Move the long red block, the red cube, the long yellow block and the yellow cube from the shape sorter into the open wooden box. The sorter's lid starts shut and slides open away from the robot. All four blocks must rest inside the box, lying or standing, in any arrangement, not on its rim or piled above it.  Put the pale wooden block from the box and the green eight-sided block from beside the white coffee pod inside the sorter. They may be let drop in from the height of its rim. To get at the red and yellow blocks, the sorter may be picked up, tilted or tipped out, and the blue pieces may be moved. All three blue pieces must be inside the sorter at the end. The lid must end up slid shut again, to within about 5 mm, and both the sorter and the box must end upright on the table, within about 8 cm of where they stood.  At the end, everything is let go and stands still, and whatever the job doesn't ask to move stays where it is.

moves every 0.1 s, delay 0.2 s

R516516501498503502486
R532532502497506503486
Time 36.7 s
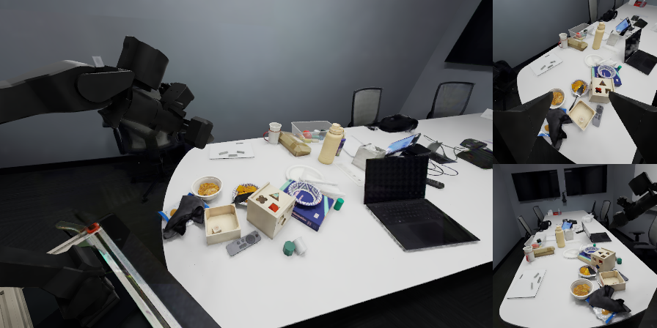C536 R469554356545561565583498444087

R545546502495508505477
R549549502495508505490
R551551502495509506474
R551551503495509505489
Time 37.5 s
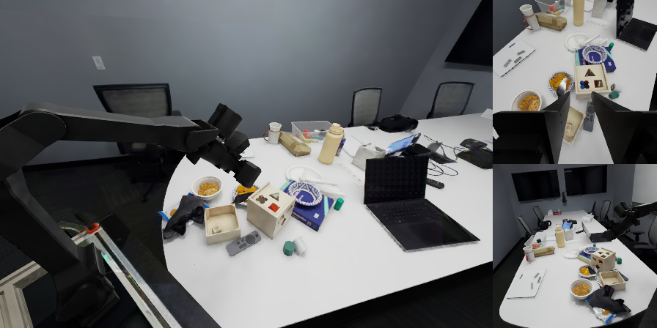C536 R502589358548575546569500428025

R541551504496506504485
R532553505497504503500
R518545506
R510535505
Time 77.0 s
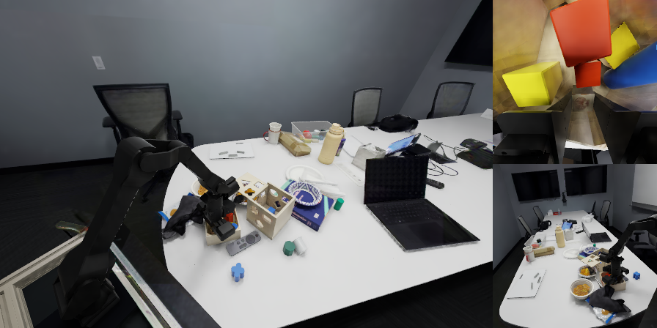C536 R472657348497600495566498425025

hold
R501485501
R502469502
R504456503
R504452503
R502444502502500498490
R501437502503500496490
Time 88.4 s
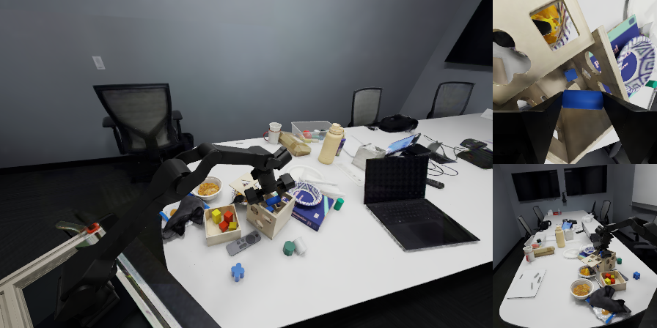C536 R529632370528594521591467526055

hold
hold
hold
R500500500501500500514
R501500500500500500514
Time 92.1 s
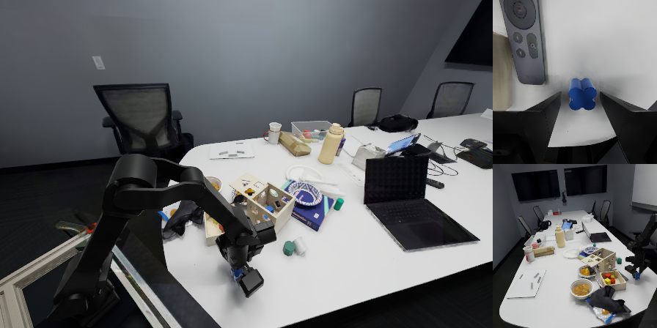C536 R496655310501600499559499419053

R500500500500500500489
R500500500500500500489
R500500500500500500489
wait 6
R500485500
R500471500
R499454497
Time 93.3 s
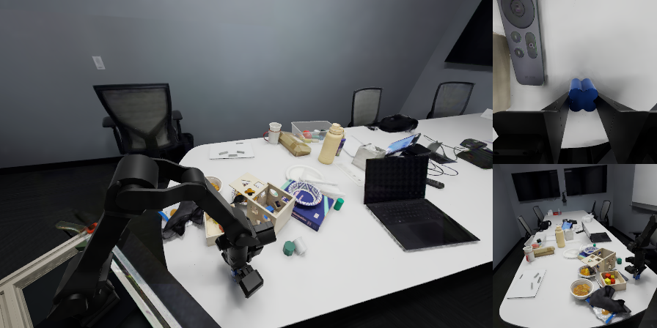C536 R497655310501600499559499419033

R496444493501500499490
R495437490
R495436490
R497435491501500498490
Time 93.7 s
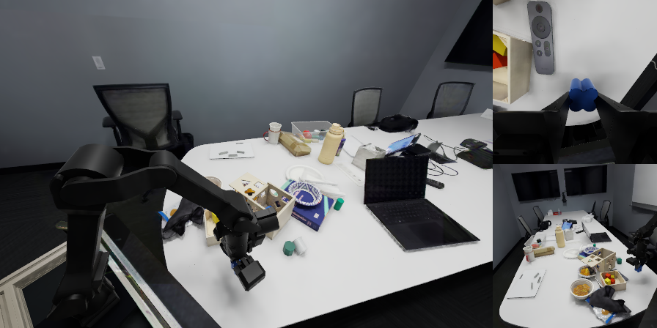C536 R496636309501600499558499419033

R497435492
R508451514503500496490
R519465535504500495490
R528488551505500494490
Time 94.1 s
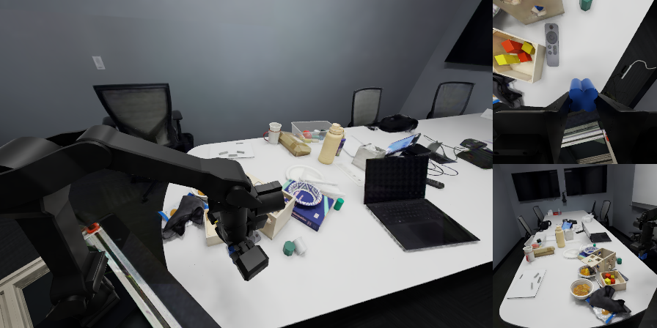C536 R496611306504600501558498419033

R531501555504500495490
R532510557504500495490
R533508558505500495490
R532508557504500495490
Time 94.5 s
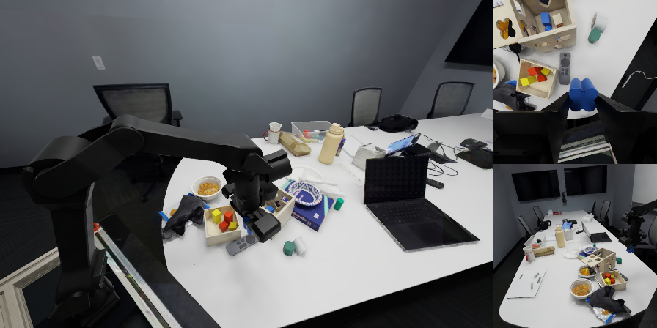C536 R506608326511599506559499419033

R532508557504500495490
R529513551504500495490
R527518545503500495490
R520528529
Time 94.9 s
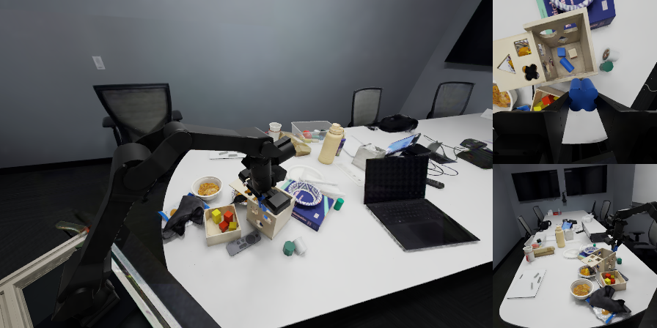C536 R518612349517598512559500419033

R514533518
R510535509
R509535507
R508533506
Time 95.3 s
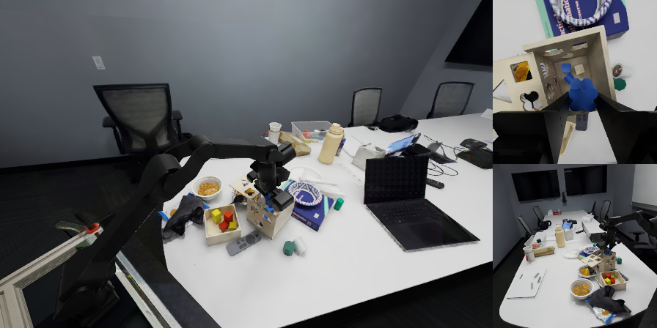C536 R525624360520597513559499419033

R507532506
R504518504
R502505502
hold
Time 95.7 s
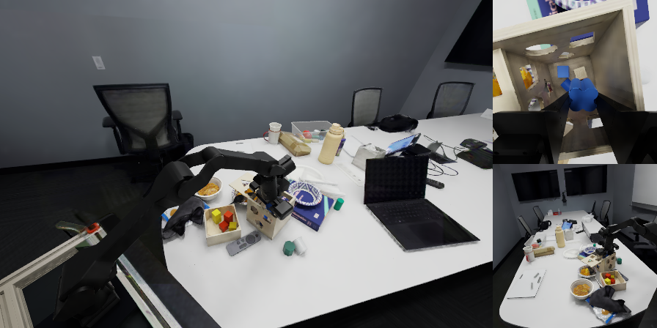C536 R527637362520597513559499419033

hold
hold
R500500500501500500514
R501500500500500500513
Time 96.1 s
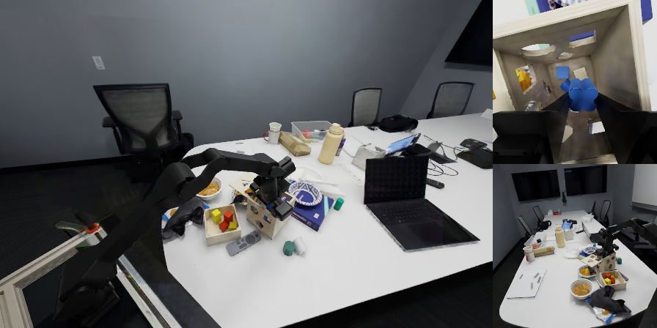C536 R528638362520597513558499419033

R496487498500500500511
R494472495
R492457490
R492450485500502500500
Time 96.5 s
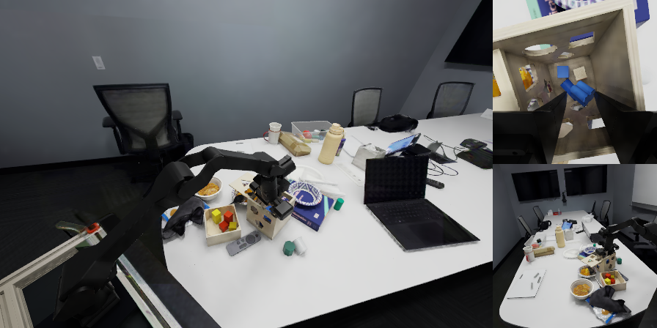C536 R527633361520597514558499419043

R506465468499506501500
R520484453499510501500
R528499445499512502500
R528502446499512502500
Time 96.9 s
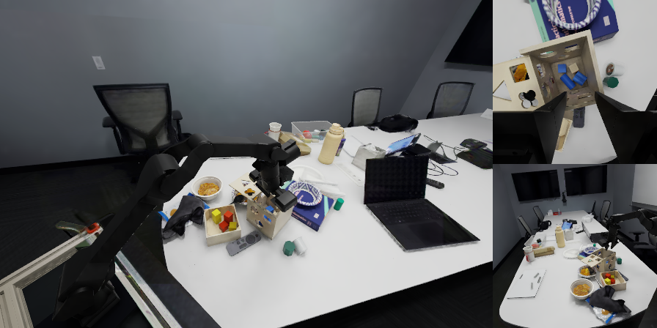C536 R528618353521597512554499416043

R524515456499510501520
R519529465500508501520
R510533482500504501526
R504529494500501501514
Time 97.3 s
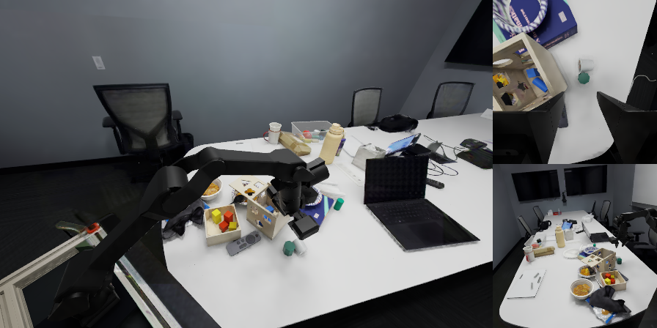C536 R539622334521598508540499408056

R500515501500500500511
R499506501
R500501499
hold
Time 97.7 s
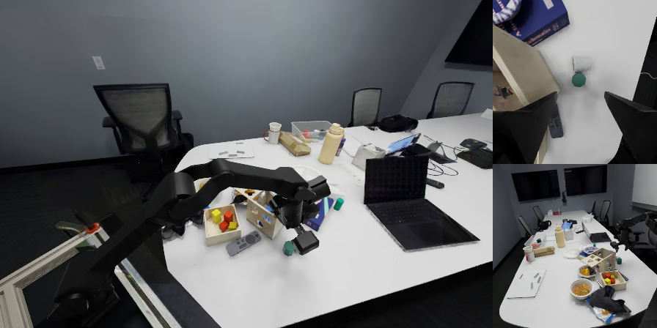C536 R540631331520598507538499408073

hold
R500508497502487497495
R499518495503474495495
R500524493504466494487
R499525493503465494493
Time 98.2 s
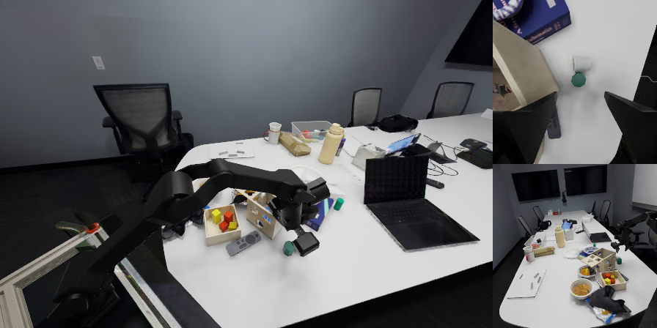C536 R540633330521597511547500412070

R500524495503467494488
R500526496503470494500
R502523499502482497500
R502520503501493499500
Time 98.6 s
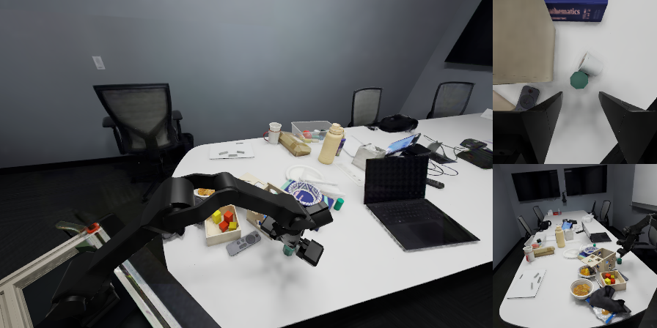C536 R540642327520594527582499443056

R503516506
R503516506
R503514505
R503513504
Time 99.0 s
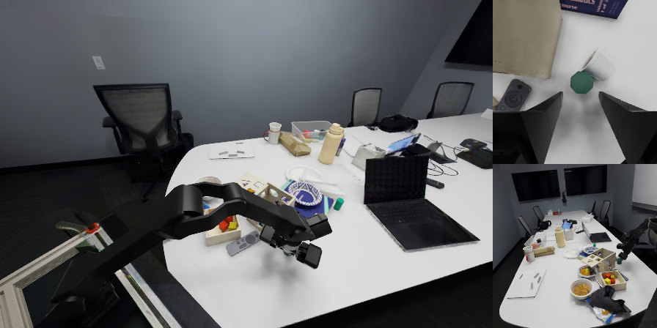C536 R541650329518593531588499452056

R503511503
R503510504
R502507502500500500467
R500503501500500500467
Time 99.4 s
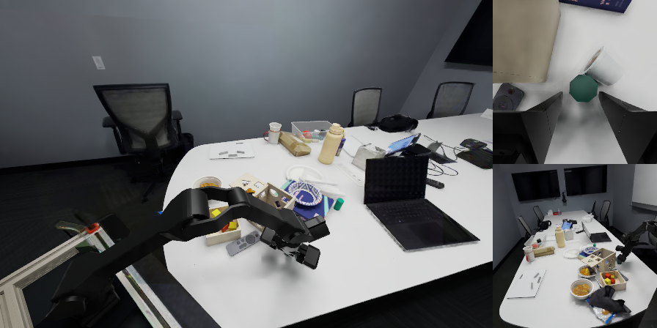C536 R542656330518593531588499452056

R500500500500500500481
R500500500500500500489
R501500500500500499489
R500500500500500500489
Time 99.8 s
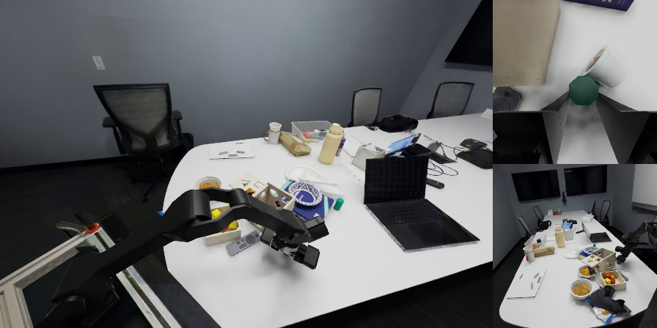C536 R542656331518593531588499452034

hold
hold
hold
hold
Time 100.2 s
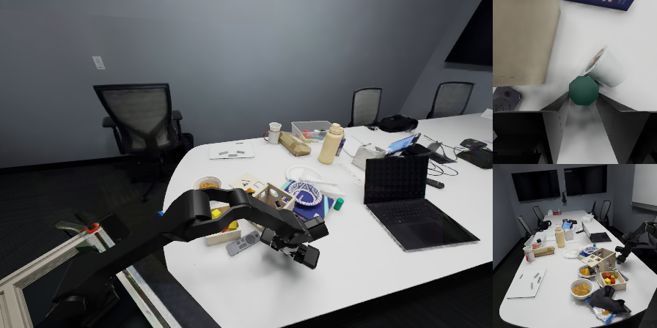C536 R542656331518593531588499452034

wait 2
R499485498
R497470495
R497451494
R497441496
R497434499499500499490
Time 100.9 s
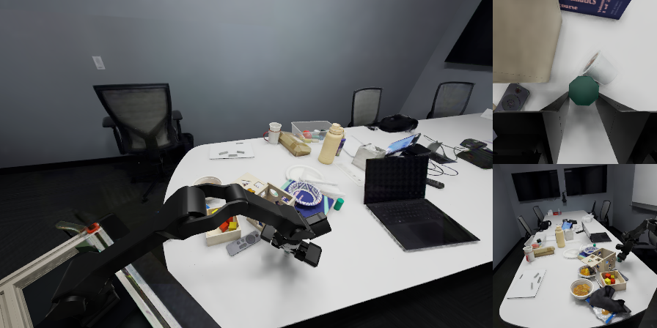C536 R541649330518593531588499452034

R498432501
R489443517497500499490
R481453533496501499490
R472473549495501499490
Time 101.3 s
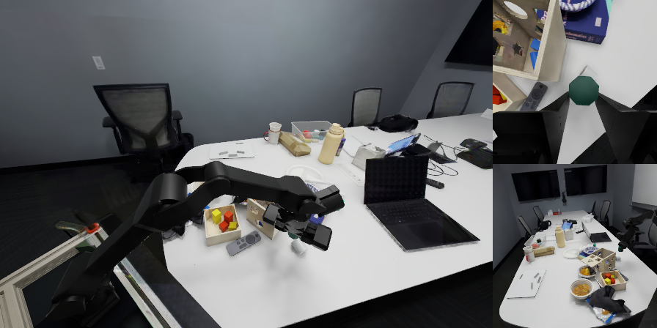C536 R541623330519593530588497452034

R469487555494501499490
R469497557494501499490
R470500557494501499490
R482513543497501499490
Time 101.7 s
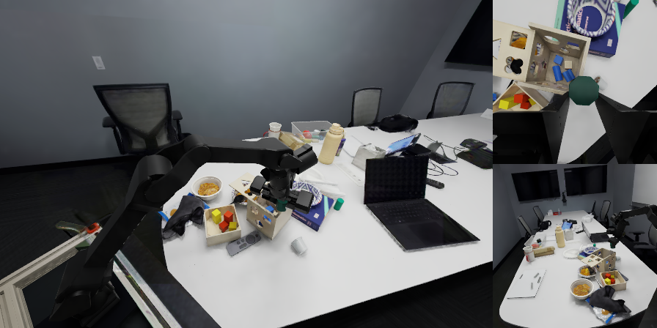C536 R528613352522595521587491452034

R493528531498501499490
R504537516
R508537509
R509533506
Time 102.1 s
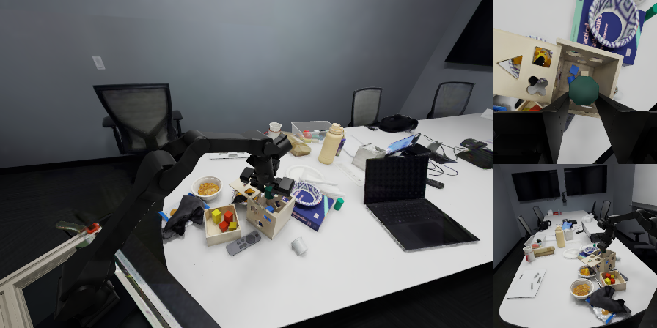C536 R523620365523596517587488452034

R508531505
R505518503
R502505502
hold
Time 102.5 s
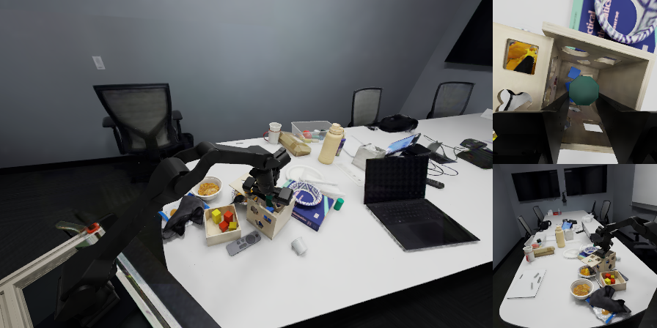C536 R526633367523596517586487451034

hold
R500500500500500500514
R500500500500500500513
R497486497500500500511
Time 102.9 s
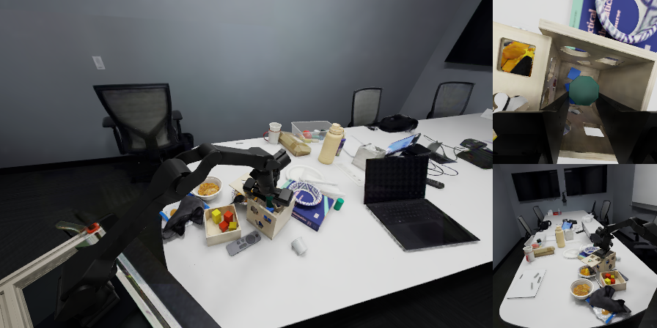C536 R526634367523596517586487451035

R493472495
R486462500504502499493
R480459507507505499493
R477481525513510498470
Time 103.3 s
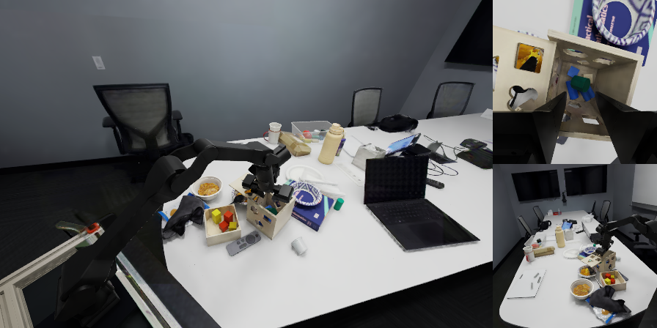C536 R524626367524596517586487451044

R477502540518513496480
R479514539517512497474
R483511530513510498494
R493504514507506498500
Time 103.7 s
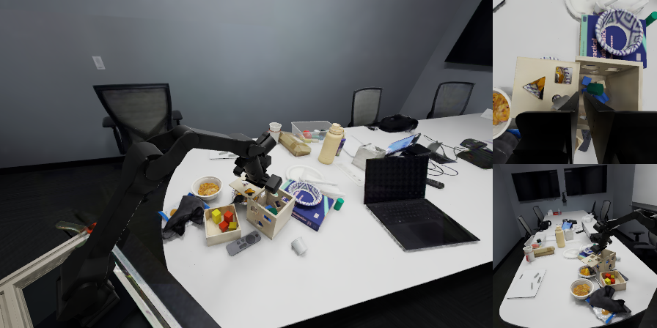C536 R514622380532589533577496436003

R498502504502503499500
hold
hold
hold
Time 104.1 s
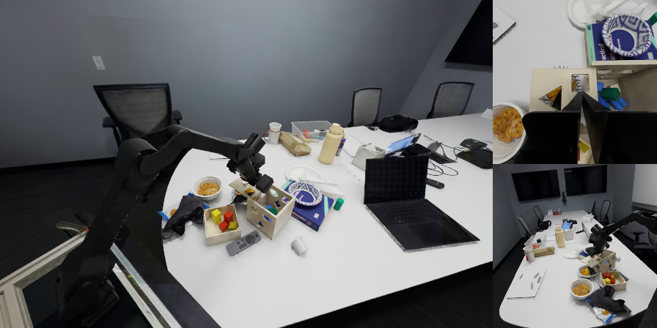C536 R512622383535586536573499432000

hold
R499510499
R498520498
R499520496
R502514494
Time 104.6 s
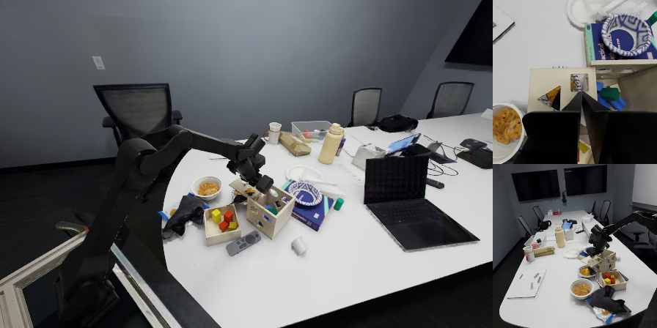C536 R512625383535586536573499432000

R508507490500502501500
R513506485500504501500
R516504482500505501500
R515505483499505501500
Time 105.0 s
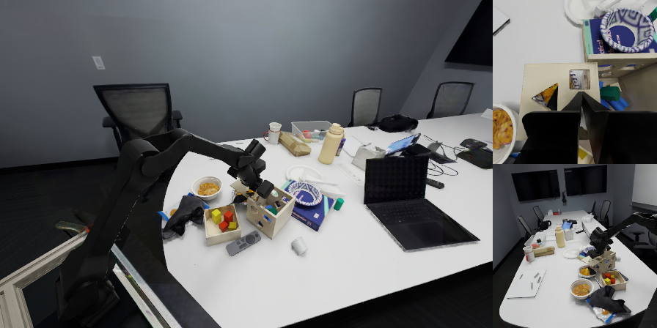C536 R514627381536586537572499431000

R515505483499505501500
R516505483499505501500
R516505482499505501500
R515504483499505501500
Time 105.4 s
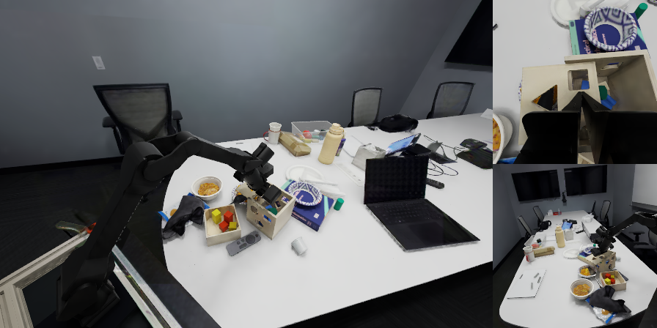C536 R521627375539586534568499426000

R515504483500505501500
R515504483500504501500
R515505483499504501500
R515505483499505501500
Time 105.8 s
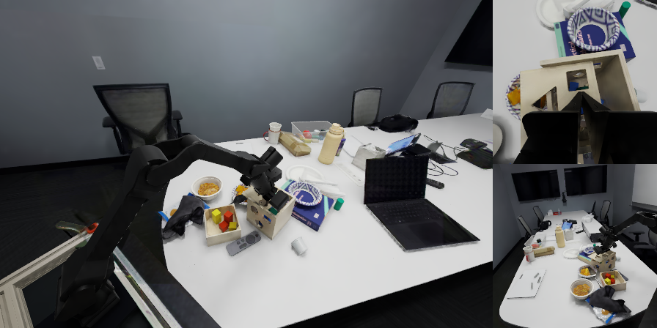C536 R528627369541586532563499422000

R515505483499505501500
R516504483499505501500
R509491489499503501500
R503477496
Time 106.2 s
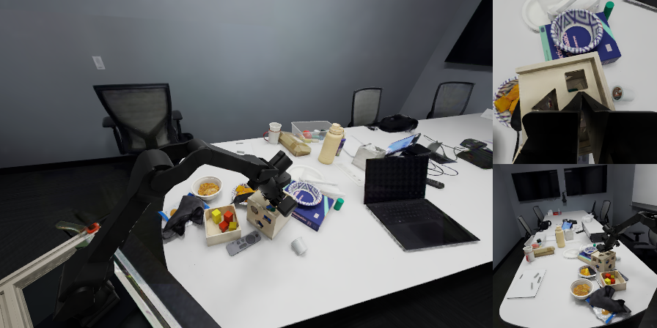C536 R534627363543586529558499418000

R484468495499499501518
R467463493499497501518
R449469488498495503540
R441473486498494504526
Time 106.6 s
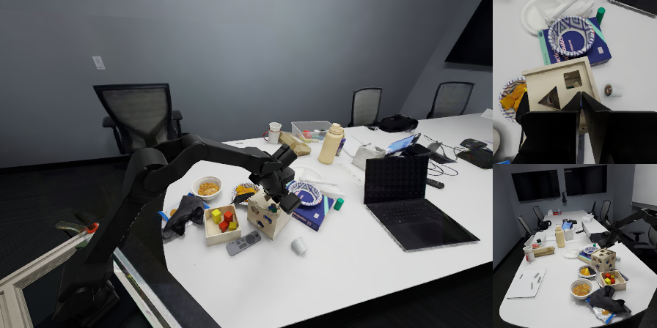C536 R532618360542587527557499418009

R439473485498494503540
R439473486498494503528
R446476486498495503537
R453479488498496503521
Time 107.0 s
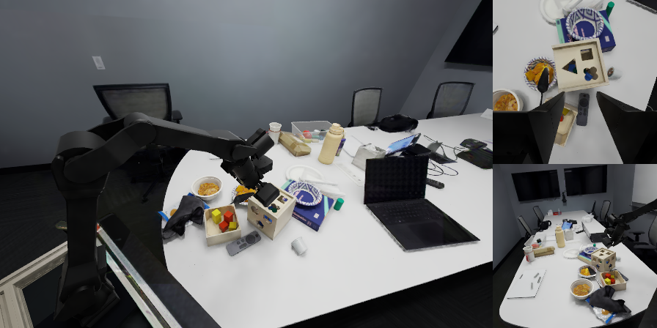C536 R510605354536589528563499423057

R474488493499498502514
R491496498
hold
hold
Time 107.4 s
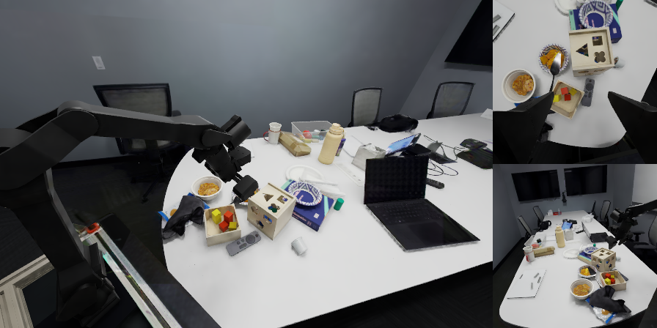C536 R495598350532591528567499426084

hold
hold
hold
hold
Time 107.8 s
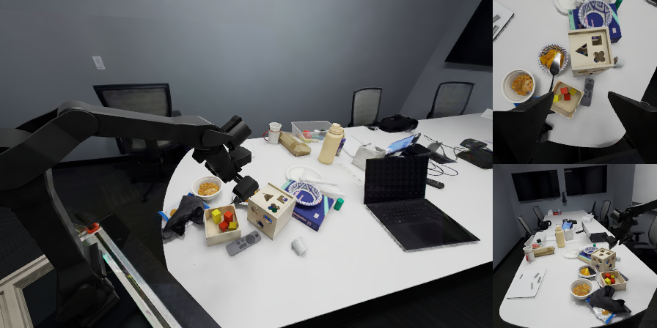C536 R495598350532591528567499426084

hold
hold
hold
hold
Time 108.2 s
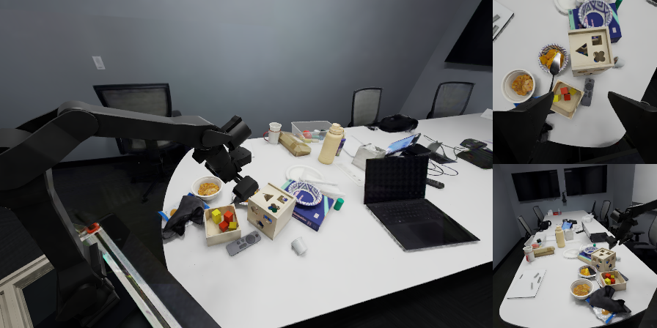C536 R495598350532591528567499426084

hold
hold
hold
hold
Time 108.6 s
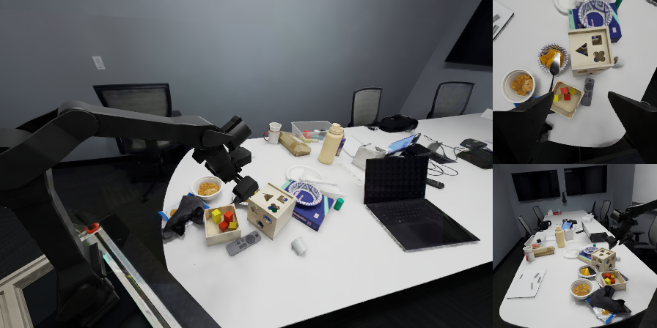C536 R495598350532591528567499426084

done
